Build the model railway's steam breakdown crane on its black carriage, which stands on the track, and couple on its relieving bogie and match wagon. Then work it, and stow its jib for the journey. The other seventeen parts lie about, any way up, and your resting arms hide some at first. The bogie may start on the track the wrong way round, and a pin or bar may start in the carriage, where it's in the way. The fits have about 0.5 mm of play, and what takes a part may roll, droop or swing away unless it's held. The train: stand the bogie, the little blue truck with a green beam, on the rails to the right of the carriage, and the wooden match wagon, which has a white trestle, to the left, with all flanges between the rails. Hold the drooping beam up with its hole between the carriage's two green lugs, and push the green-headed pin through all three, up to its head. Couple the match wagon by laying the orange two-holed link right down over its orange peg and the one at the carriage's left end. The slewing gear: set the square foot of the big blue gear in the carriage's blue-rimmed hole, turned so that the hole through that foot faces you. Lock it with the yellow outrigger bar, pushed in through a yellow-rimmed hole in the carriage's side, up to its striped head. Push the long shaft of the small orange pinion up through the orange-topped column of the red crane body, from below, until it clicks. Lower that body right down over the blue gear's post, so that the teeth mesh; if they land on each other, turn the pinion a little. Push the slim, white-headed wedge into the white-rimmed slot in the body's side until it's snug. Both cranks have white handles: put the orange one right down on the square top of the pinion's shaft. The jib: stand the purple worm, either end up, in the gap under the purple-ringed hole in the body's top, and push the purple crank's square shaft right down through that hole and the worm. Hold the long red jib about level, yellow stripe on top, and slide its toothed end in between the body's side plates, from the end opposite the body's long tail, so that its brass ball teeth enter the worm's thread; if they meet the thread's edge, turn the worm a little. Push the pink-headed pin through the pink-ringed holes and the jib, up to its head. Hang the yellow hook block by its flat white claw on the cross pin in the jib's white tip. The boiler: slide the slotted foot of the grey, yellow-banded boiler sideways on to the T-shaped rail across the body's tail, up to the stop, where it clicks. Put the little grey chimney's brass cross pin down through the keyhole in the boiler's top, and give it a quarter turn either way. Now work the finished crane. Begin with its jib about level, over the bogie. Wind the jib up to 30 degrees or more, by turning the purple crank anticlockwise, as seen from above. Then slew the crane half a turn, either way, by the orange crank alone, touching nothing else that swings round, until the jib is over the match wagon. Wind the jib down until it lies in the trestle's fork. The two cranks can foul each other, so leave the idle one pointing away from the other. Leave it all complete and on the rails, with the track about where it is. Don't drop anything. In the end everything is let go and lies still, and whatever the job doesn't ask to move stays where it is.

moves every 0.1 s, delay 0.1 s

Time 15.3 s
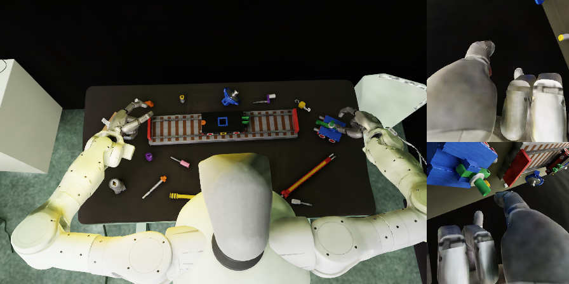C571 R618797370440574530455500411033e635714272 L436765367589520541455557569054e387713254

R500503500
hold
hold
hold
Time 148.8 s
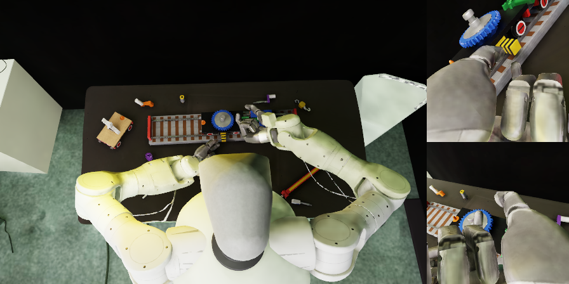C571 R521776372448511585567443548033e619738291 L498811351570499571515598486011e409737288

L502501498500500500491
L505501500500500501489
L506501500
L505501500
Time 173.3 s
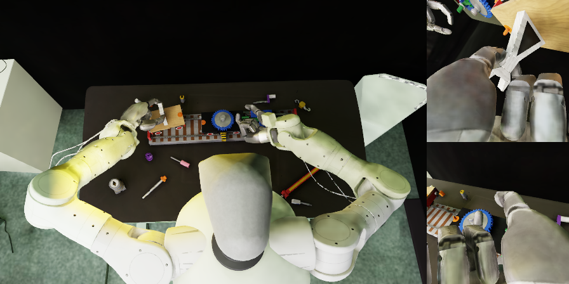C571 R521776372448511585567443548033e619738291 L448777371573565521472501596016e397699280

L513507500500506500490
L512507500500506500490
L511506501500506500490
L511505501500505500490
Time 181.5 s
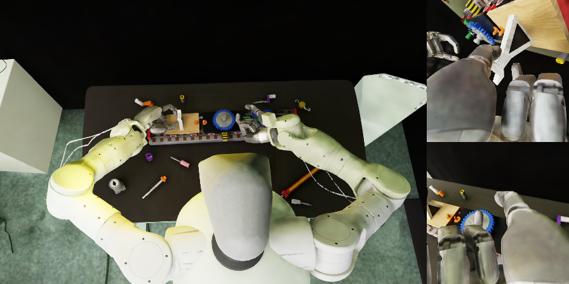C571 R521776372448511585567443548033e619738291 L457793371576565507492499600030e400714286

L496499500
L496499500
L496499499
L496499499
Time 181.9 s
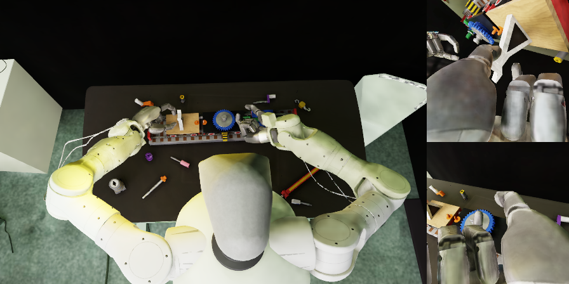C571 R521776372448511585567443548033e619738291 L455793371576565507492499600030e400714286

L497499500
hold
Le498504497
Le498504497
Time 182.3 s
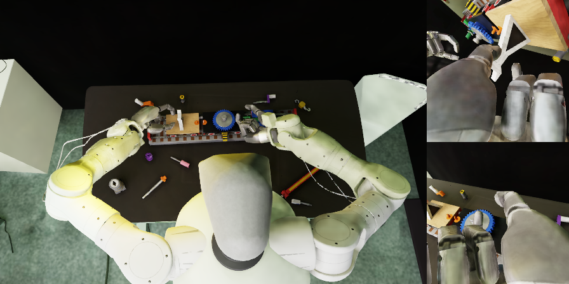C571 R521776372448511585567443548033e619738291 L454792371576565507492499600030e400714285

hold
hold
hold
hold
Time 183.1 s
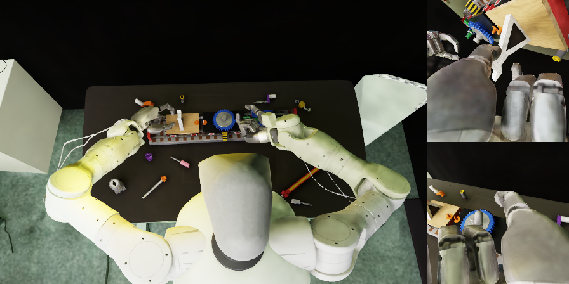C571 R522774372448509585565440546033e619737291 L454792371576565507492499600030e399715285

R506480507514495488500
R506480505515495488500
R505481503515494489500
R505482502515494490500
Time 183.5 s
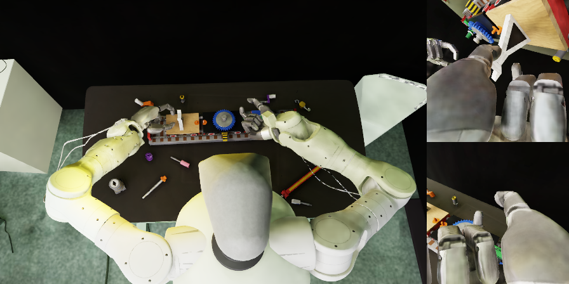C571 R524766375442499581550421535033e621733291 L454792371576565507492499600030e399715285

R504483500515494490500
R503483498515493491500
R503484496516492492500
R503485495516492493500
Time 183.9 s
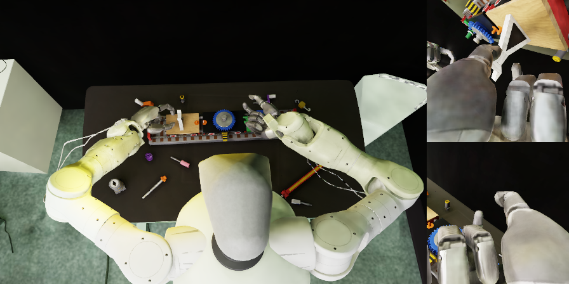C571 R525759374433488573537409519033e623729290 L454792371576565507492499600030e399715285

R502487492516492494500
R501488491516492495500
R500490489516492496500
R500491488517492496500
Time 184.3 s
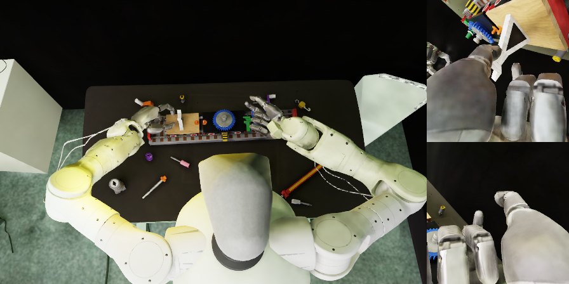C571 R526753370424476560529404499033e626726287 L454792371576565507492499600030e399715285

R499493488516492497500
R499495487515492498500
R499497491510495499500
R499498491510495500500
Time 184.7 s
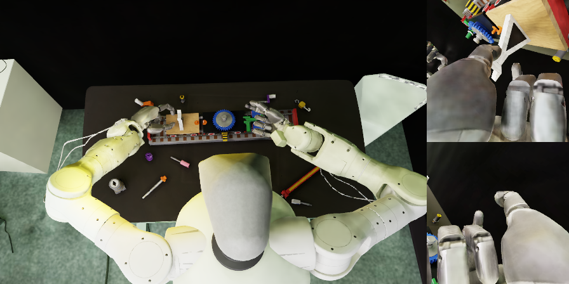C571 R526751366417467546528406482033e628725284 L454792371576565507492499600030e399715285

R498497488514494500500
R500499490510496499500
R499499490510496499500
R498499488513494500500
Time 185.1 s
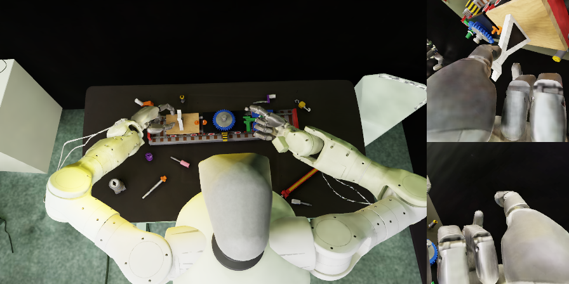C571 R525750361414460533529410468033e629725283 L454792371576565507492499600030e399715285

R498500490511495500500
R498500489511496500500
R498500487513495500500
R498501489511495500500
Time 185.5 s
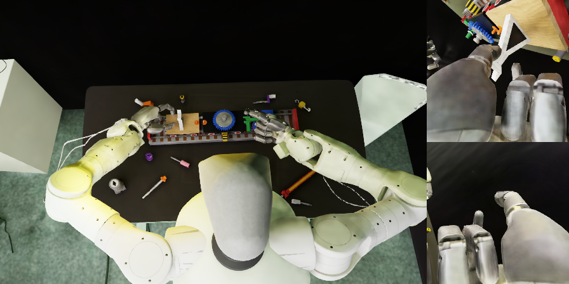C571 R525750356413455518533418454033e629726283 L454792371576565507492499600030e399715285

R497502489511496501500
R497502487513495501500
R497502489511496500500
R497502489511496500500
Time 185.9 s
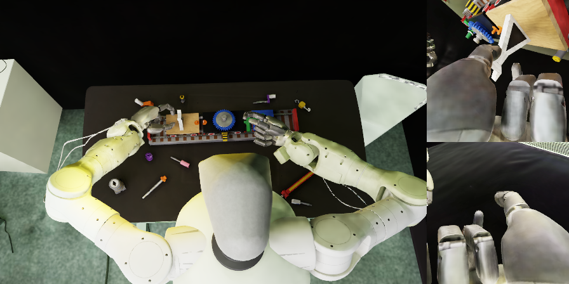C571 R524751351412452505537427443033e628728283 L454792371576565507492499600030e399715285

R497503487513495500500
R497503489511496500500
R497503489511496500500
R497504488513495500500
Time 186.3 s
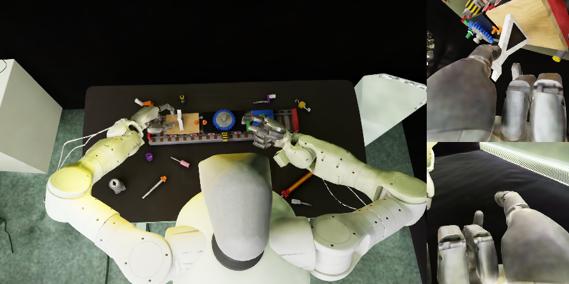C571 R523752346413452490542438433033e627729284 L454792371576565507492499600030e399715285

R497504489512496501500
R497504489511496500500
R496505488513496500500
R497504489512496500500
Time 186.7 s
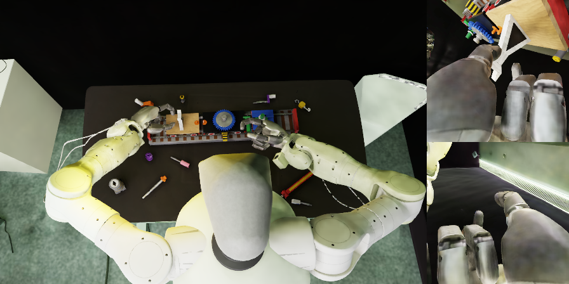C571 R522754341414454476546453425033e625732285 L454792371576565507492499600030e399715285

R497505489511496500500
R497506488512496500500
R496505489511496500500e496513497
R496505490512496499500e495514496
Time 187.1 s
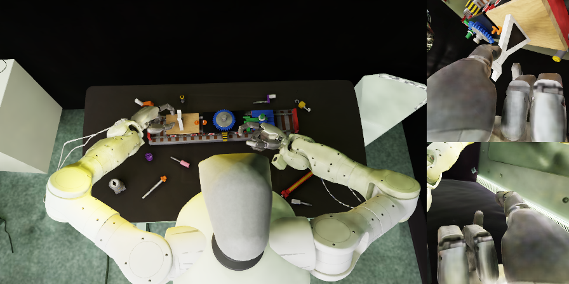C571 R521755337416459463551466421033e624734286 L454792371576565507492499600030e399715285

R497508488513496499500
R497506490511496500500
R497506491511496499500
R497507489513495499500e493524487
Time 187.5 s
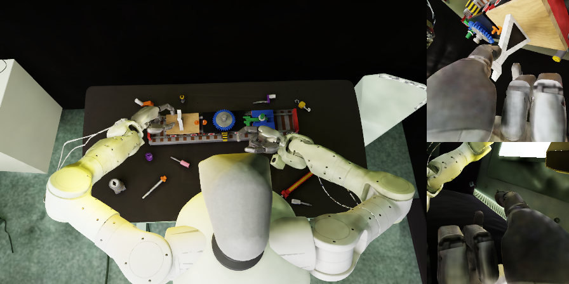C571 R520758332419468451556481419033e622740284 L454792371576565507492499600030e399715285

R497507490511496499500
R499509491509498498500
R500510491508498497500
R501511491508498497500
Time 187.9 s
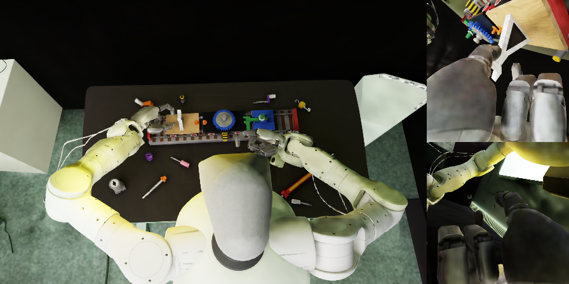C571 R519762328420479443559492420033e619749278 L454792371576565507492499600030e399715285

R501510492508498498500e484530477
R504511494505500497500e490520480
R507511496502501496500
R509511497502502496500
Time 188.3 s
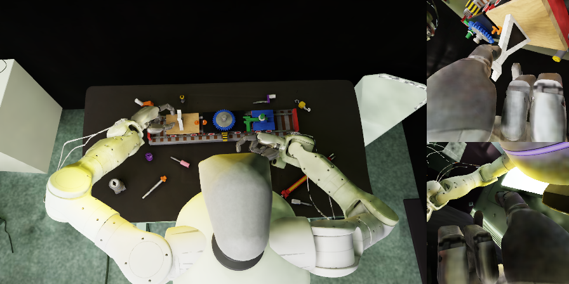C571 R521766326420487441560496420033e616756271 L454792371576565507492499600030e399715285

R509511497503502496500
R508511496503502496500
R508510496503502496500
R506508497502501497500e500502491
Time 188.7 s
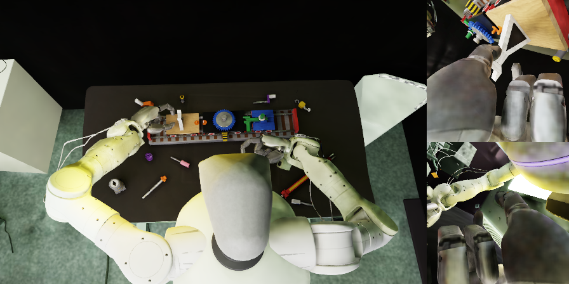C571 R525771325418496444557496418033e615758265 L454792371576565507492499600030e399715285

R507507498501501497500e503498494
R510508499501502496500
R511509499502503495500
R511509499502503495500
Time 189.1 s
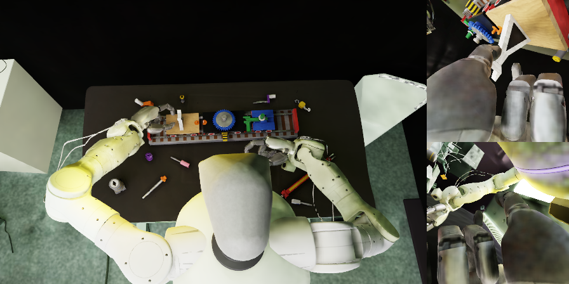C571 R529774324416502446554495416033e616758262 L454792371576565507492499600030e399715285

R512509499502503495500
R511509499502503496500
R510508500502503496500
R501504497507499494500
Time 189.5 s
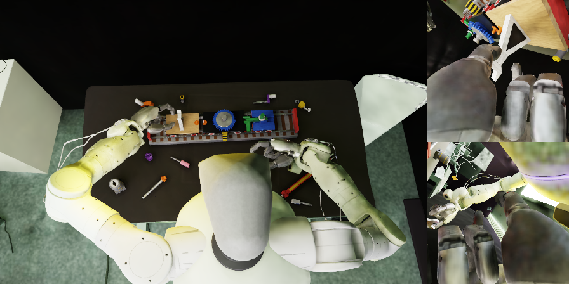C571 R533778324414509450550494413033e619756260 L454792371576565507492499600030e399715285

R492501493512495492500
R488499493512494493500
R488498494511493495500e508488516
R488497495510493495500e507489516
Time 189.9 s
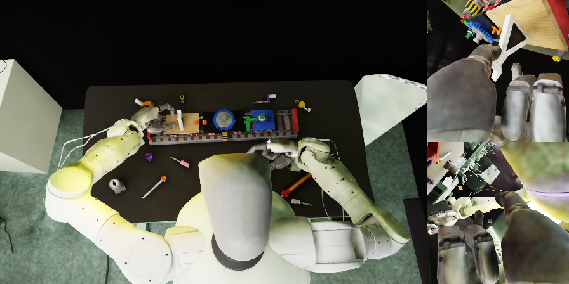C571 R529778321420525446557504418033e621753263 L454792371576565507492499600030e399715285

R494498498506496497500
R493502496507495497500
R491505494512491494500
R495502496509493496500
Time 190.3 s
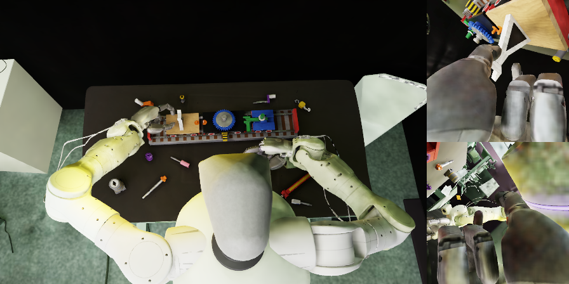C571 R525779319427538443565510424033e624746271 L454792371576565507492499600030e399715285

R496502497508493496500e507473526
R492505494512490495500
R495502497509493497500
R502504500509493495500
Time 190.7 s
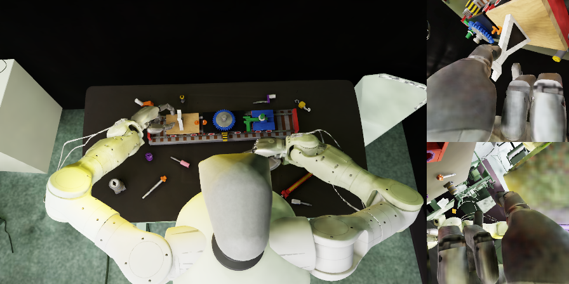C571 R522780317436549442573516433033e626735282 L454792371576565507492499600030e399715285

R507507502513491492500
R510505504511493493500
R513504505508496495500
R513504505508497496500
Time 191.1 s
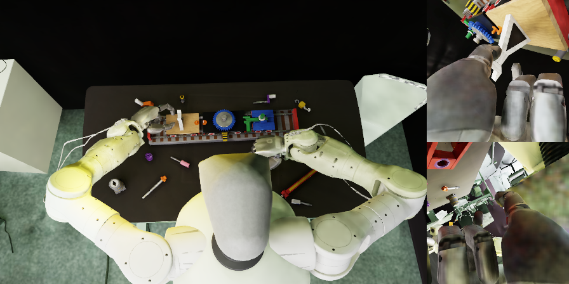C571 R526783318447565445580517442033e626724289 L454792371576565507492499600030e399715285

R513504506508497496500e499472512
R508502504505497497500e497476512
R505503505508494497500
R504508505511490495500
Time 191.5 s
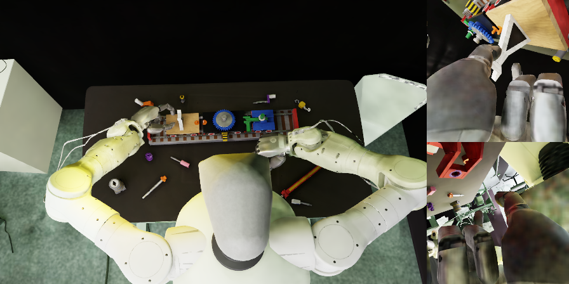C571 R530785319453573450584519449033e623713295 L454792371576565507492499600030e399715285

R497508505512488497500
R490507503510487499500
R491505501507490499500
R492504498504492499500
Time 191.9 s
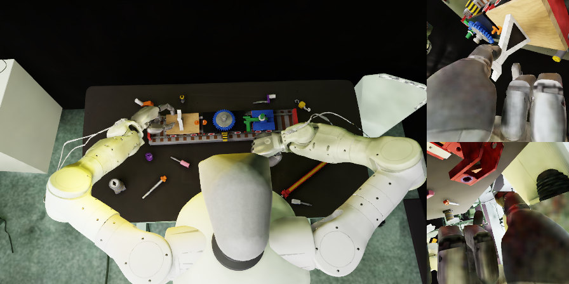C571 R528788321463581455591523466033e614705305 L454792371576565507492499600030e399715285

R490506494502493500500e481492516
R489506493502492501500
R489506493503492500500
R489506494502493500500e488503509
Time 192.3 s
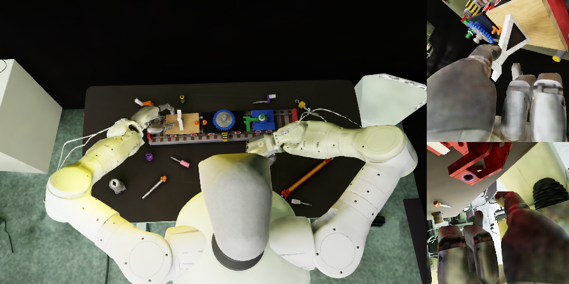C571 R524790318468583454594524477033e607702311 L454792371576565507492499600030e399715285

R493504496501496500500e493504505
R493504494501495500500
R491505492502494501500
R490506491501493501500
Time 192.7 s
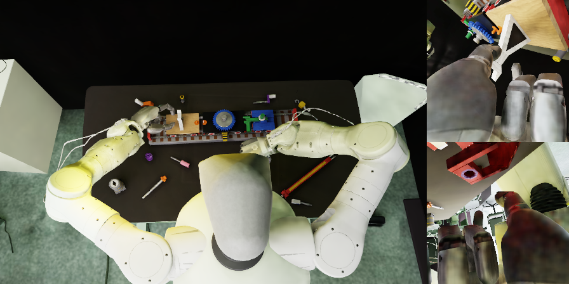C571 R520793315471584454596525485033e602702314 L454792371576565507492499600030e399715285

R489506492501493500500
R489505492501493500500
R490505492501494500500
R492505491501494500500
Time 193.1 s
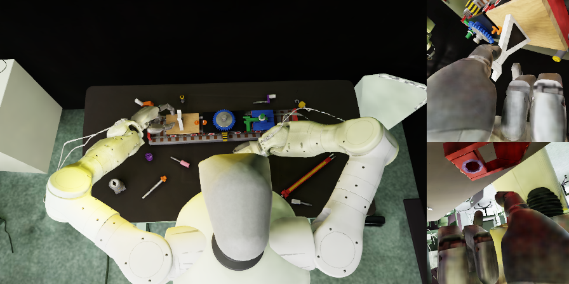C571 R516795311475584452597525495033e596703317 L454792371576565507492499600030e399715285

R492505490501494501500
R492505489501494501500
R492505489500494500500
R491505489500494500500e483499507
